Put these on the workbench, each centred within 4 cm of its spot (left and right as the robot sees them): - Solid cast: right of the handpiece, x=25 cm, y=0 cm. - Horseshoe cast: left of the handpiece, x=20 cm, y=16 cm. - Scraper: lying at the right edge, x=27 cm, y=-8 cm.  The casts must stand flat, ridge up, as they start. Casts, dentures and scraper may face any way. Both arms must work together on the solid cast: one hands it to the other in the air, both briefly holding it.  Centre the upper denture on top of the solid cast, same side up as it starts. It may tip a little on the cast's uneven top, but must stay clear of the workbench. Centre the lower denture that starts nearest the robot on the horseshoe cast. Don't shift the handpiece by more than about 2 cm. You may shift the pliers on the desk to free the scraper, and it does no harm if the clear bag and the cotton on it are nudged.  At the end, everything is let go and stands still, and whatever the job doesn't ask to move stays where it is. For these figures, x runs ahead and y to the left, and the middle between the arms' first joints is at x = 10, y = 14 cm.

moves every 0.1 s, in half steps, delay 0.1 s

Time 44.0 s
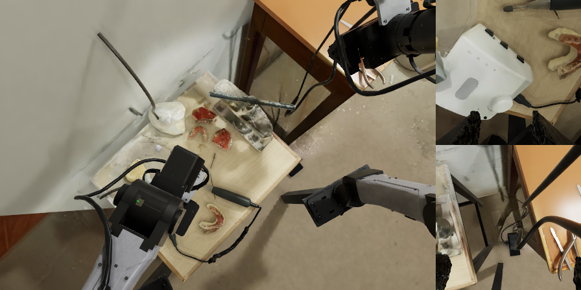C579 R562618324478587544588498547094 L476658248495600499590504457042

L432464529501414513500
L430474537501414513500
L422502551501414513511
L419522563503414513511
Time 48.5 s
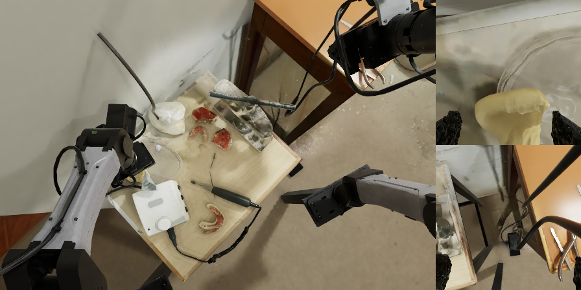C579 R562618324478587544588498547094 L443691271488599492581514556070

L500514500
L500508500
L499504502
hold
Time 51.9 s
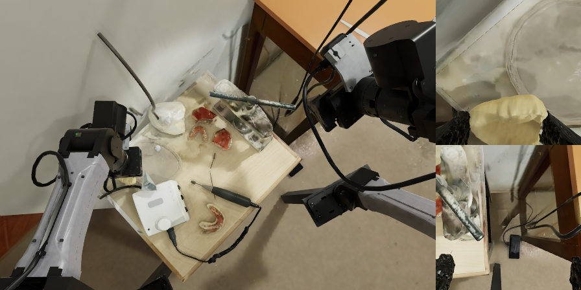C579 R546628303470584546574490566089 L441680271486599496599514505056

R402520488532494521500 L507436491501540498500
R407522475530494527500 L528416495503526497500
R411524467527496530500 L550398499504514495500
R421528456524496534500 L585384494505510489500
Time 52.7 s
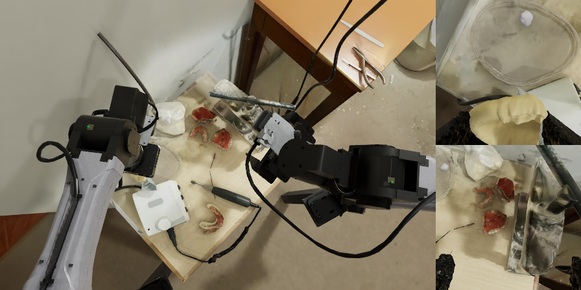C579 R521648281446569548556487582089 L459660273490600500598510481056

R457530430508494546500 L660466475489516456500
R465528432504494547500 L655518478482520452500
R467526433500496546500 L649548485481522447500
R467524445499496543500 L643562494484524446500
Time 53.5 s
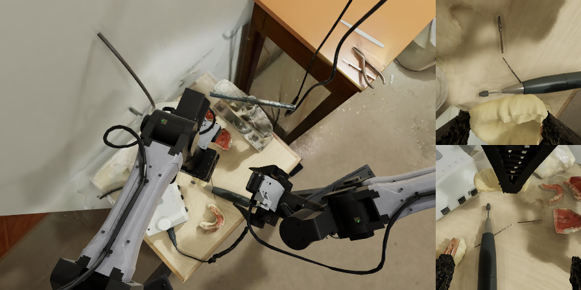C579 R514668260425555538543497590089 L493675270522596485589474463056

R480522511501506511500 L549538495498508477500
R485504510501506511500 L540512498501504482500
R491496510502506509500 L538498498500504484500
R493492509502504509500 L536492497500504484500
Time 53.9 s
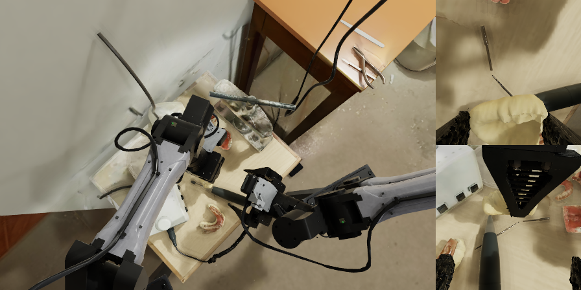C579 R512671259425554538544498590089 L495681270525596484588471461056

R497496510502504507500 L535492493498504485500
R499498512503504505500 L533492493498504485500
R501500511503504503500 L532492490497504487500
R501498511503504503500 L532492490497504487500
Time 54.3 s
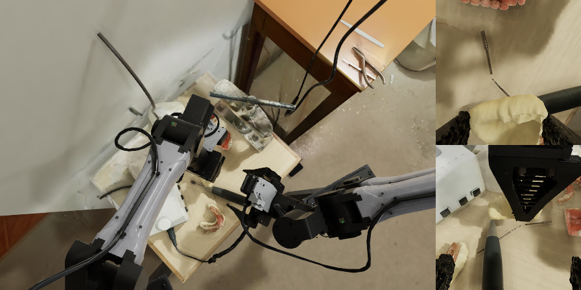C579 R511671259424552537544499590089 L495681270525596485587471461056

R501498511503504503500 L532492490497504487500
R499498510503504503500 L532492490497504487500
R501500511503504503500 L532492490497504487500
R501498511503504503500 L532492490497504487500
R501498511503504503500 L532492490497504487500
R501500511503504503500 L527492491497504487500
R501498511503504503500 L521494493498502491500
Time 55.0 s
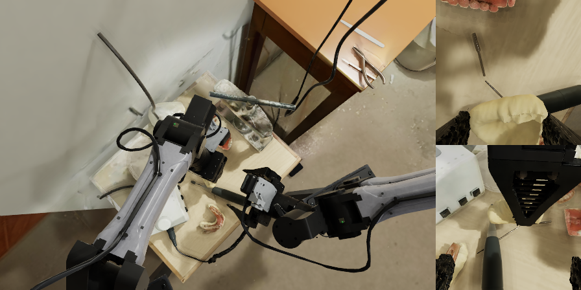C579 R511671259424552538544499590089 L498680270528595484586468460056

R501498511503504503500 L511496497498500493500
R501500511503504503500 L505496497
R501500511503504503500 L504498499
R501500511503504503500
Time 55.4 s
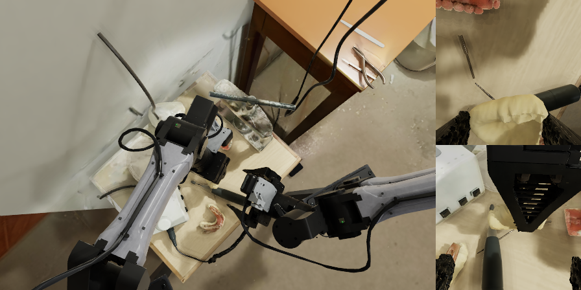C579 R511671259424552538544499590089 L499680269530594484585466460056

R501500511503504503500
R489498511503502505500
R476496512502500507500
R465502515502500507500
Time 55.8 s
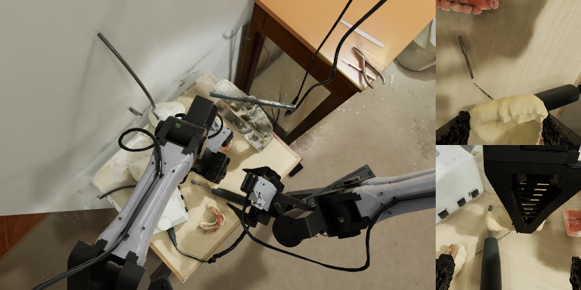C579 R510671261424551539545499589089 L499680269530594483585465460056

R459506514500498506500
R460510510498496506500
R461506508498496506500
R464504505498494508500
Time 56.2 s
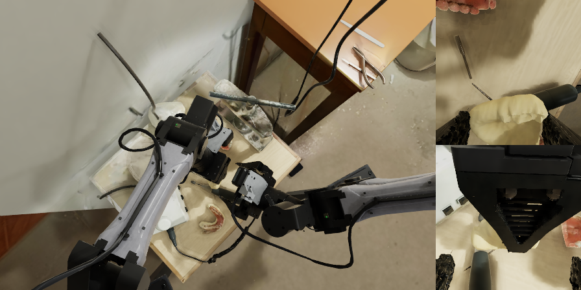C579 R506674265425551541547498588089 L500680269531594483585465460056

R464504505498494506500
R468504504498496506500
R472506503
R478498498499496504500
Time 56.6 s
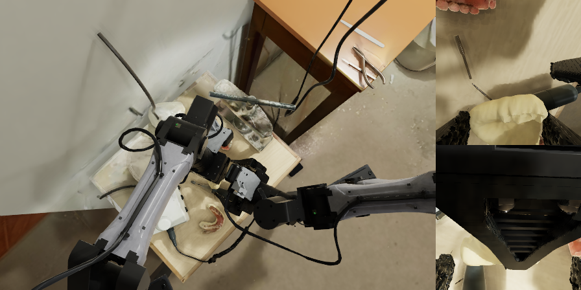C579 R503678266425552541547497588089 L500680269531594483585465460056

R482490497496496505500
R485488494496496505500
R485488494496496505500
R485488494498496506500
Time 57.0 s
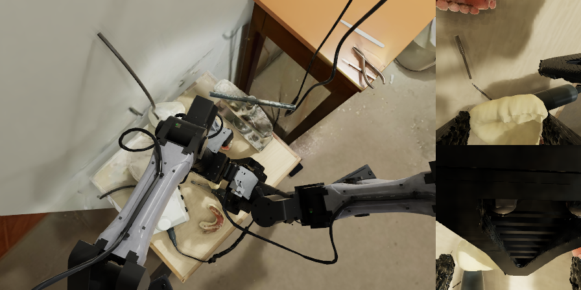C579 R503678267425552541546497589089 L500680269531594483585465460056

R487488494498496506500
R487488494
R489490495
R489492495
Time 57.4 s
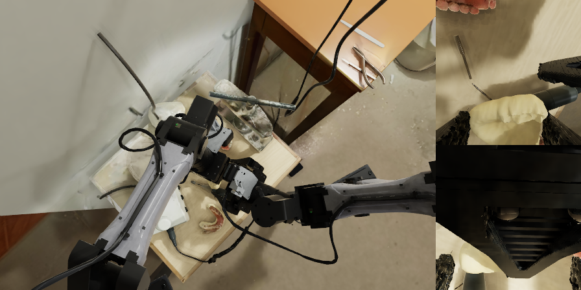C579 R502678266424551541546498589089 L500680269531594483585465460056

R489492495
R489492495
R491492495
R489492495
R491492495
R490492497
R490492497
R490492497
R491492495
R491492495
R492492498
R492494498
R492494498
R492492498
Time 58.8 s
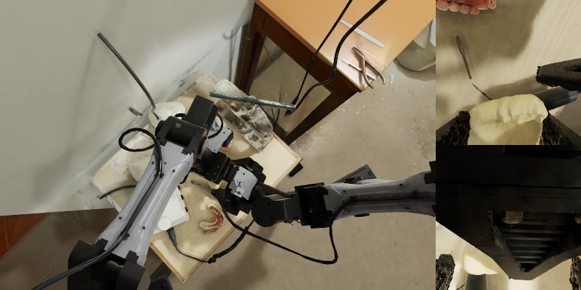C579 R502677266424551540545498589089 L500680269531594483585465460056

R492494498
R492494498
R492494498
R492494498
R492494498
R492494498
R494492498
R494492498
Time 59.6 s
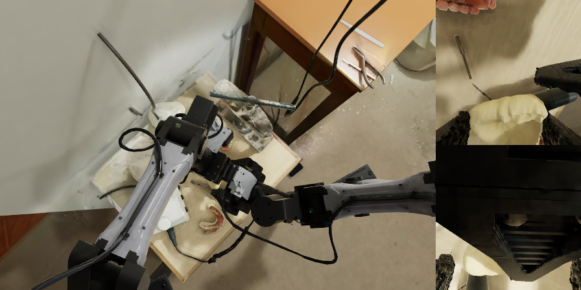C579 R501677266423551539545498589089 L500680269531594483585465460056

R496494499
R496494499
R496494499
R496494499
R496494499
R496494499
R496496499
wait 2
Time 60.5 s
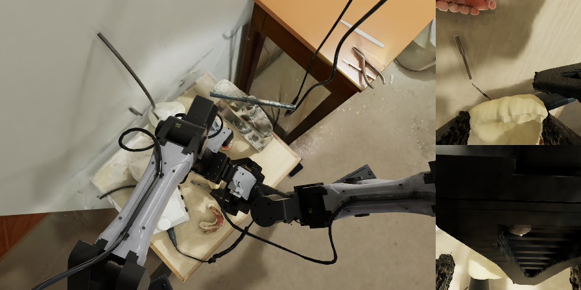C579 R501677266423550539545499589089 L500680269531594483585465460056

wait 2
R500500500500500500495
R500500500500500500495
R500500500500500500492
R500500500500500500492
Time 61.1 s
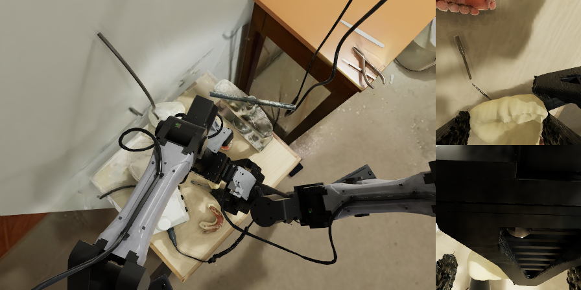C579 R501677266423550539545499589083 L500680269531594483585465460056

R500500500500500500492
R500500500500500500492
R500500500500500500492
R500500500500500500492
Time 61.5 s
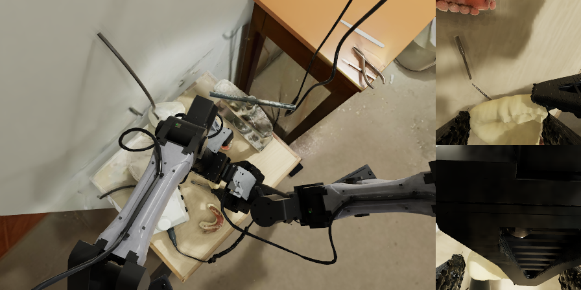C579 R501677266423550539545499589070 L500680269531594483585465460056

R500500500500500500492
R500500500500500500492
R500500500500500500492
R500500500500500500495
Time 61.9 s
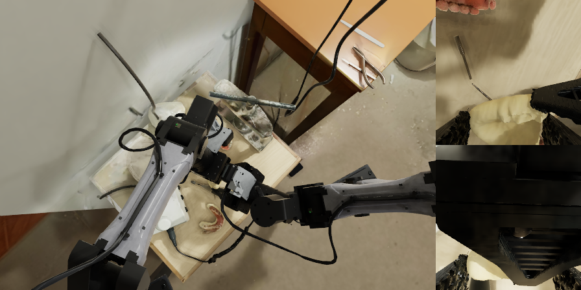C579 R501677266423550539545499589064 L500680269531594483585465460056

R500500500500500500495
R500500500500500500506
hold
hold
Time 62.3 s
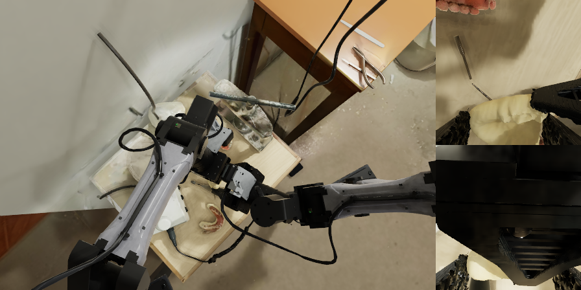C579 R501677266423550539545499589064 L500680269531594483585465460056

hold
L500500500500500500518
L500500500500500500518
L498500499500500500511
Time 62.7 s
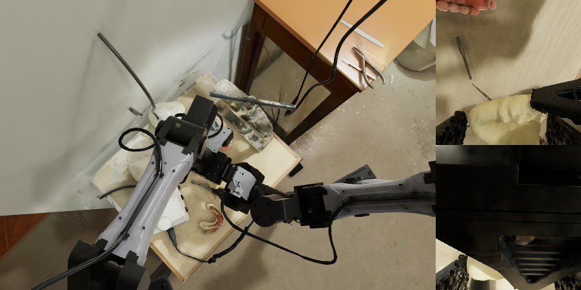C579 R501677266423550539545499589064 L500680269531594483585465460068

L499500498
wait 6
L496490501
L493480502
L494480500
L496484499
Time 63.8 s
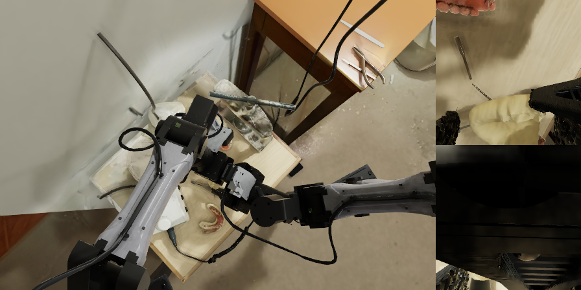C579 R501677266423550539545499589064 L500678270531594484585465460073

L495490496
L495490495
L495490496
L495490496
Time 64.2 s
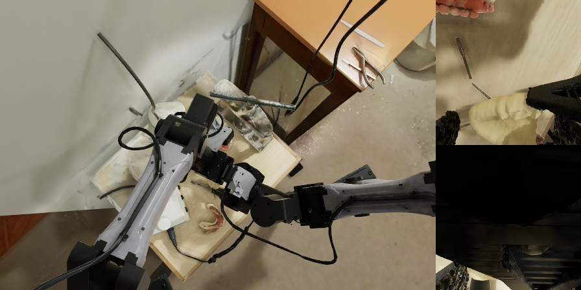C579 R501677266423550539545499589064 L500678270531594484585465460073

L495490496
L497490497
L495490496
L495490496
L495490496
L497490497
L497490497
L496492499
L496492499
L496492499
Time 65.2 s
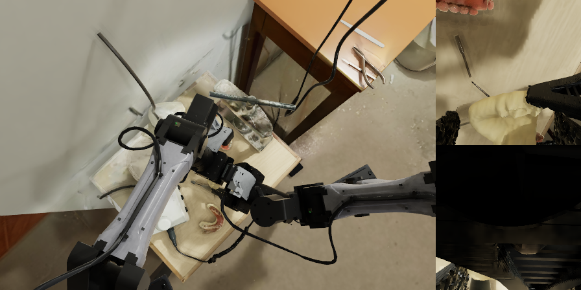C579 R501677266423550539545499589064 L500678269531594483585465460073

R513506497501496490500 L493486496506500502500
R526512495503492480500 L488480492510500503500
R542508491504484470500 L475464485523498506500
R552500485503480466500 L467448478535496508500
R556494484504476462500 L459434483549494511500
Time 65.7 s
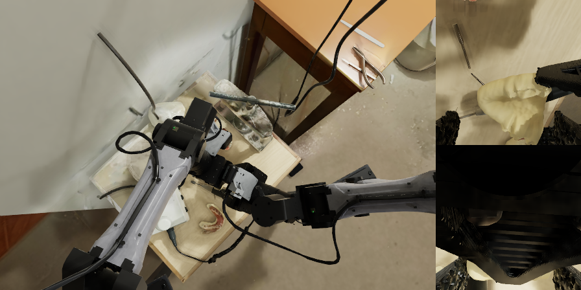C579 R504676265425555537540494591064 L497676265529594486585467459073

R563500482505474458500 L457428490557492511500
R569508482506472454500 L456436494558490514500
R576510481505472452500 L458442493558490516500
R580506480503470451500 L461444498556488515500
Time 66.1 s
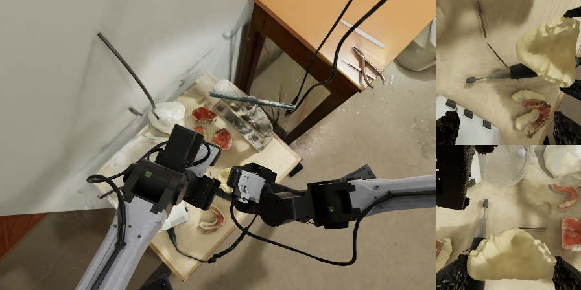C579 R510672263430565530528486595064 L490666259525596509587482454073

R583502477501468452500 L460444502556488513500
R590498473498462454500 L467454507547488511500
R598498469494458453500 L473464513539488509500
R606494463489452456500 L486478521529490506500
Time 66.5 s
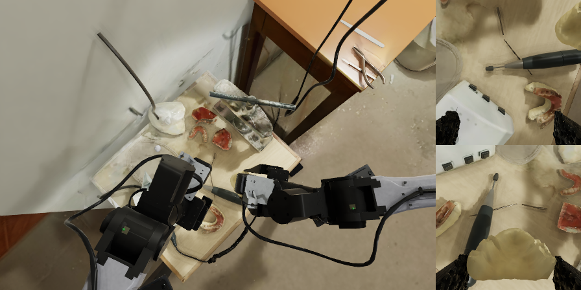C579 R517668261436574522514482598064 L485659255521594526588493453073

R611490458485448456500 L492488521522492504500
R608488455481444464500 L496490522516492502500
R603486451477440469500 L497488520516492502500
R584494457474442480500 L499488518515492500500
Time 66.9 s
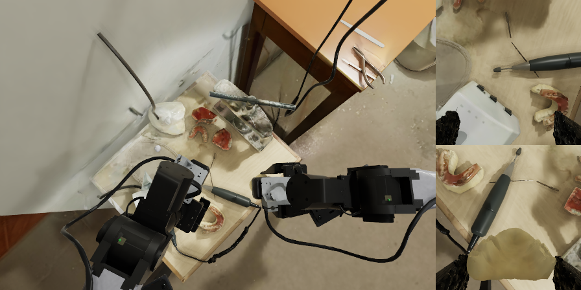C579 R528663259443582507492486599064 L484659256519594530589497454073

R566498462472442490500 L499488518515494500500
R546508469471444500500 L499488518515494500500
R529510471470444510500 L499488518515494500500
R513514475469446521500 L499488518515494500500
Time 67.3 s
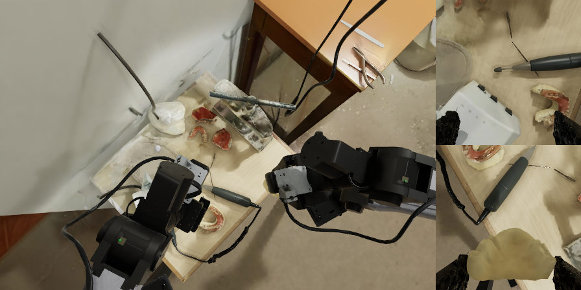C579 R535661262444582489473495596064 L484659256518594530589497454073

R506522477468448526500 L499488518515494500500
R501532480467452537500 L499488518515494500500
R499532481468456549500 L500488515513494499500
R493526488474466563500 L499490510508496500500
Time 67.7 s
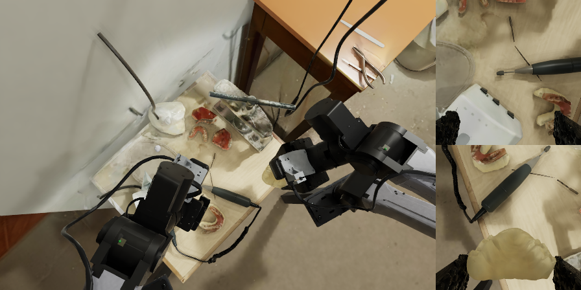C579 R536666267438574473461501592064 L484658257518592534589499455073

R486518496479474575500 L500494506506498500500
R486530492481482569500 L499498504
R488542491482488559500
R492536475481492540500
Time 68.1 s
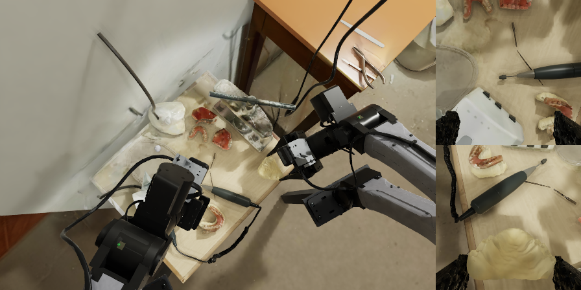C579 R535676271425555463455498589064 L484657258518592536590500456073

R496526468480498526500
R497502466483498518500
R499492466482500514500
R501486467478500511500
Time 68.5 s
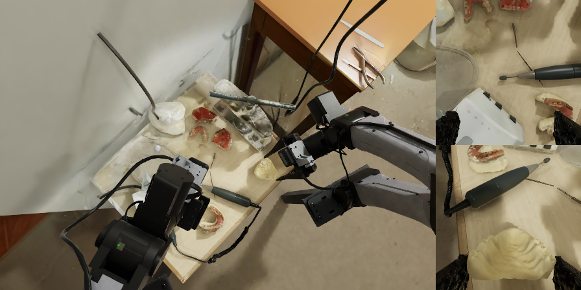C579 R535681272422550463453493588064 L484657258518591537590500456073

R502484463476502510500
R502486461473502507500
R502486461473502507500
R505486460473502507500
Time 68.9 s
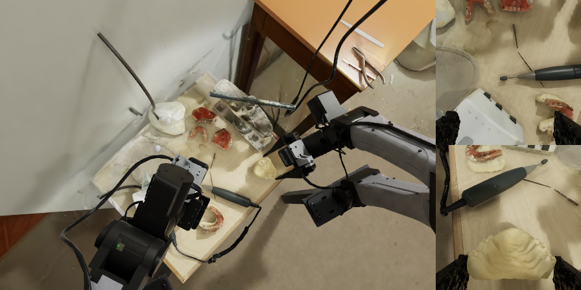C579 R535681272421550463453491588064 L484657258518591537590501456073

R505486458471502507500
R505486458471502507500
R505486458471502507500
R505486458471502507500
R505486458471502507500
R505486458471502507500
R505486458471502507500
R504486464474502505500
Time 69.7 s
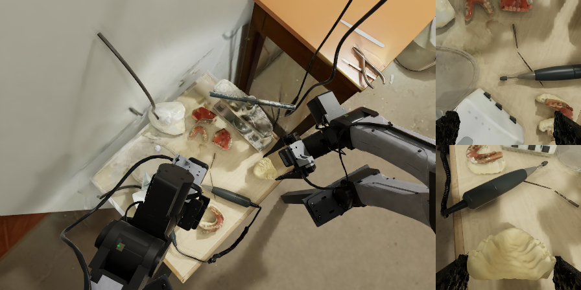C579 R535681271420547462454492588064 L484657258518591537590501456073

R504486472479500502500
R504490478483500502500
R503492482485500500500
R502492484487500501500
